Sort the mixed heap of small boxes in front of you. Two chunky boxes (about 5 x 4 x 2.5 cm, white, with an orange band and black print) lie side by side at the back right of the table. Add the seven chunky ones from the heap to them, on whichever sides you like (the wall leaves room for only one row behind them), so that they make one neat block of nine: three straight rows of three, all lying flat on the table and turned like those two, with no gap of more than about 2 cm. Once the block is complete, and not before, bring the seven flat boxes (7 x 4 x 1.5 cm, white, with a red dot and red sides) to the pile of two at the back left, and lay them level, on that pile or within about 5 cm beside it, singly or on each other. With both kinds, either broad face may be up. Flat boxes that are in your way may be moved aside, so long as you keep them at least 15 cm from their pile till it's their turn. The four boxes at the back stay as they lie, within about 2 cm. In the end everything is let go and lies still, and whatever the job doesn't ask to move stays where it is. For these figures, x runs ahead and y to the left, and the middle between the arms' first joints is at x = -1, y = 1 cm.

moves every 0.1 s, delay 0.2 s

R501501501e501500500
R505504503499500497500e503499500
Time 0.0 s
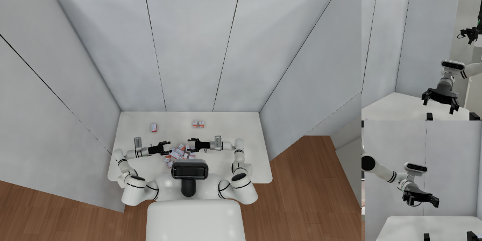C560 R508799377401511508508493599061e579764325 L479792372598504520520485403060e424766317

R510508506498500493500e506499499
R516513509498501489500e510499497
R523517511498502486500e514498496
R528519514498503484500e517496497
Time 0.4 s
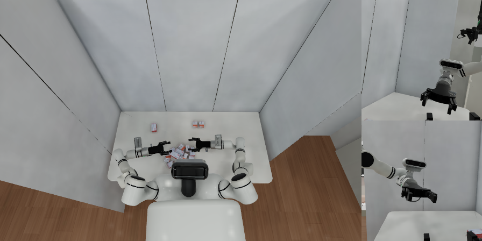C560 R511802379402519508507495600061e581763325 L479792372598504520520485403060e424766317

R532519516497504482500e519494497
R536518518497505480500e520493497
R539516519498507480500e522492496
R541514519499508480500e524491495
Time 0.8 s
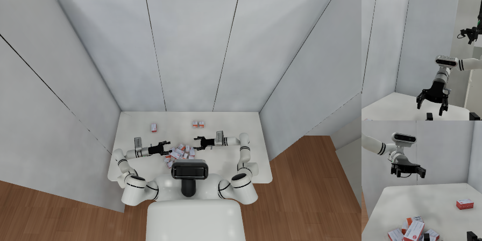C560 R523809384410543511512499599061e588761324 L479792372598504520520485403060e424766317

R541511517499508480500e525489495
R539507516499509480500e525487495
R535503513500509482500e525486493
R531501508502508484500e525485492
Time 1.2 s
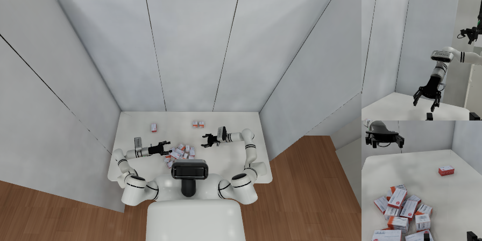C560 R540813391430568520525498597061e599756321 L479792372598504520520485403060e424766317

R526499504502508485500e525484490
R520498499501508488500e523483491
R513496494501507490500e522482490
R509497487501506492500e521482489
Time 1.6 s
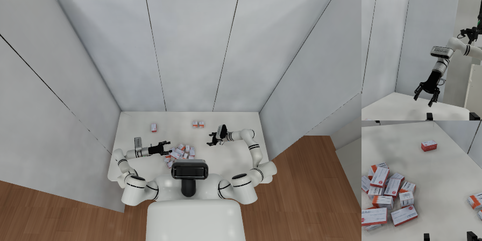C560 R547812392445579527535492594061e607750318 L479792372598504520520485403060e424766317

R503497482501505495500e520482489
R500498477499505497500e518482489
R496498473498504498500e515482491
R494498471498503499500e513483491
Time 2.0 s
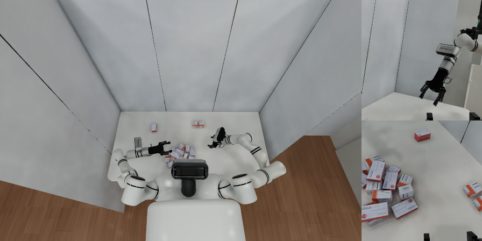C560 R548811385453583530542491590061e614743314 L479792372598504520520485403060e424766317

R493499470497502500500e512485491
R493499471496502501500e510486492
R493499473496502502500e508488493
R495499477497501502500e507490494
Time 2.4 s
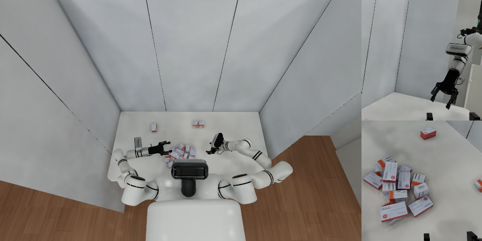C560 R543810373453584528546496589061e619737311 L479792372598504520520485403060e424766317

R497500483498501501500e505493496
R498500490e502496498
R499500496e501498500
hold
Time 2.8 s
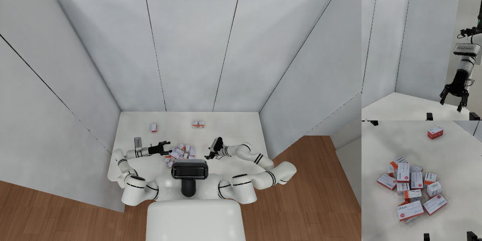C560 R541810366452584526547499588061e621734309 L479792372598504520520485403060e424766317

hold
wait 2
L497502501500500502500e498499499
L488507505500499507500e493498498
L474513510500497513500e485495494
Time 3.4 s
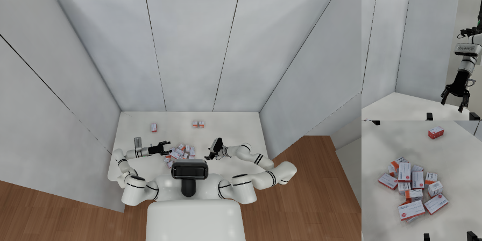C560 R541810365452584526547499588061e621734309 L479793372598505519520485403060e423766316

L461518512501495519500e478493491
L451519513501495523500e473490488
L445518512501495526500e468485486
L443514510501496528500e465482483
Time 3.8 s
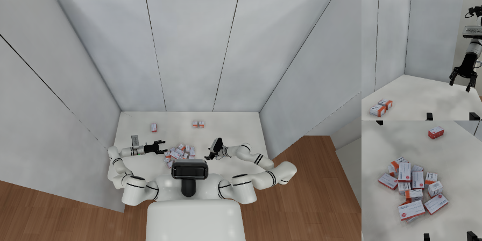C560 R541810365452584526547499588061e621734309 L465799376593528524527492404060e416763314

L446510504501497527500e465478480
L453507497501499526500e466475478
L463506488499501524500e467472476
L474506480498503520500e470469476
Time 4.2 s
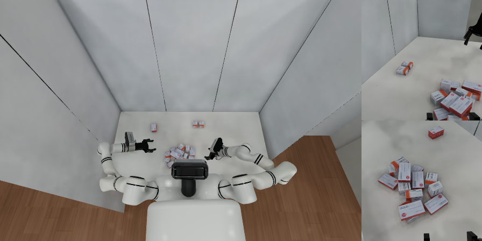C560 R541810365452584526547499588061e621734309 L443804379572563528531507405060e401753306

L484507473496504517500e474468477
L493509466494503513500e478469478
L500509462494504510500e482470479
L503509460493503507500e486472482
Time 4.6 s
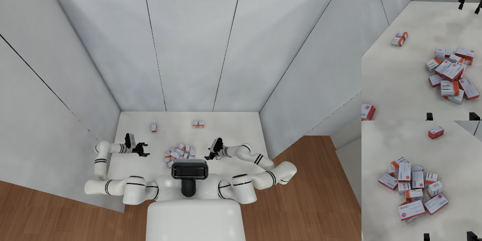C560 R541810365452584526547499588061e621734309 L438806369559578522525508404060e391743299

L505507464493502504500e490476486
L504505471494502503500e493482490
L503503482496501502500e496489494
L501501493e499496497
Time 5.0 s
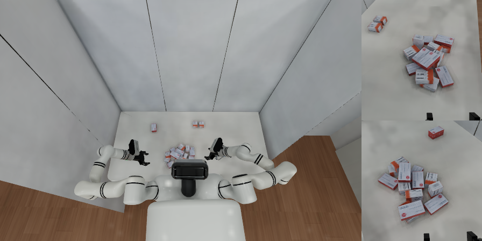C560 R541810365452584526547499588061e621734309 L440809355554583512520501402060e387734293

hold
hold
hold
hold
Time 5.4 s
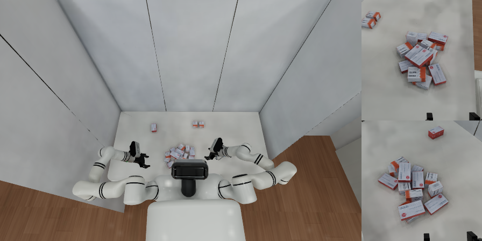C560 R541810366451584526546499589060e620735310 L440810353553584511520500402060e386732292

R491508509500495503492
R482516518501490507492
R481513518501492508494
R479513516501491509500
R478517518501488510500
R483511512500494507500
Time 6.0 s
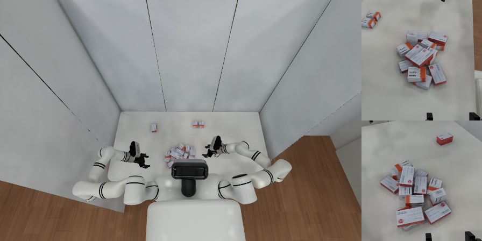C560 R536816373442579521533499594055e617739314 L440810353553584511520500402060e386732292

R482510510500494507500
R483515513501490508500
R483513511500492507500
R482508508500494506500
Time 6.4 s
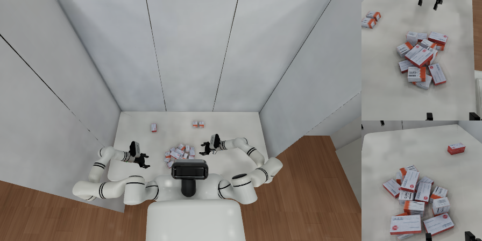C560 R531823379433572515521499598055e609746320 L440810353553584511520500402060e386732292

R486508508500495505500
R489508507500496504500
R489505505500496504500
R491504504500497503500
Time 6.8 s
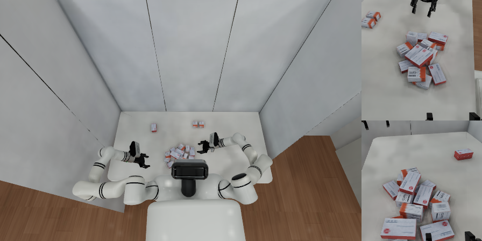C560 R527827382427568510513499599055e601751326 L440810353553584511520500402060e386732292

R492503503500498503500
R493503503500498502500
R493503503500498502500
R492502504500497503500
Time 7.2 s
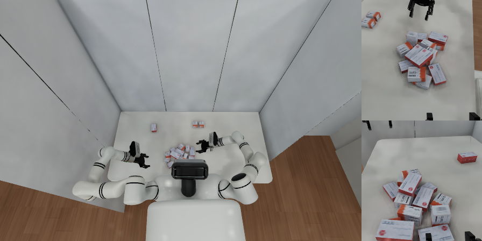C560 R525829384425566508510499600055e595752330 L440810353553584511520500402060e386732292

R494502502
R495499501
R497499500
hold
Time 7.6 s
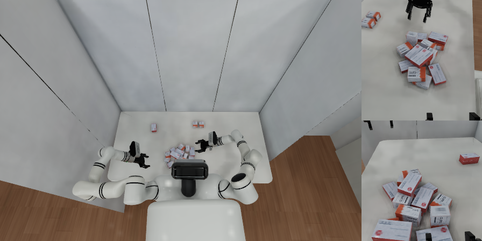C560 R523830385424564506507500600055e591752333 L440810353553584511520500402060e386732292

R498498500
R498498500
hold
hold
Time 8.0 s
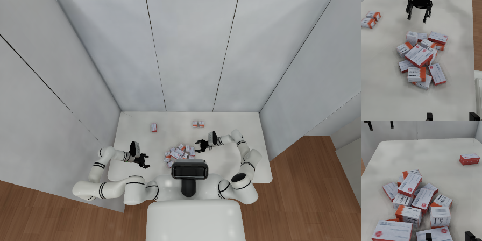C560 R523830385423564506507499600055e590753333 L440810353553584511520500402060e386732292

hold
R487502500
R473504501
R468506500
R471507500
R479511500
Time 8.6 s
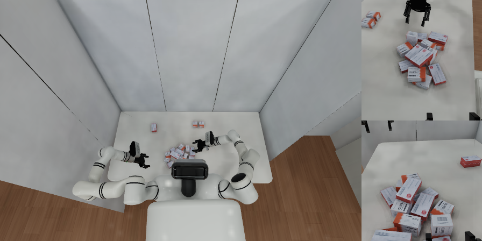C560 R515831386423564506507500600055e587753334 L440810353553584511520500402060e386732292

R484512500
R490509500
R492505500
R497503501500500500466
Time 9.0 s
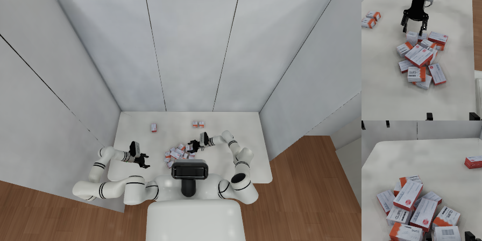C560 R508835386423564506507500600055e580755336 L440810353553584511520500402060e386732292

R498501501500500500466
R499500500500500500476
R500500500500500500487
R500500500500500500487
